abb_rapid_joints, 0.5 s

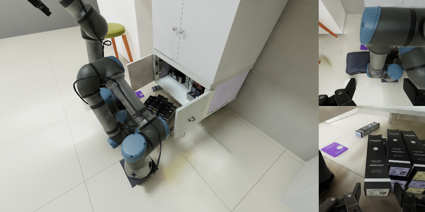R joints 12 -147 -147 48 41 59, 258 210 81, 71 41 -57, 51 -86 0, 65. L joints 86 -79 -43 -177 87 176, -70 357 790, 50 0 -87, 0 -100 0, 87. Camera -76 -530 938, 39 58 -71, 83 -56 0
T_ROB_R: MoveAbsJ [11.7,-146.5,-147.3,48.2,40.7,59.1], vmax, fine, tool0;
T_ROB_R: g_MoveTo 64.7;
T_ROB_L: MoveAbsJ [86.2,-78.6,-42.9,-176.8,87.4,176.3], vmax, fine, tool0;
T_ROB_L: g_MoveTo 87.1;

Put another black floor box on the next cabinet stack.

T_ROB_R: MoveAbsJ [11.8,-144.5,-148.0,47.1,40.5,59.1], vmax, fine, tool0;
T_ROB_R: g_MoveTo 5.2;
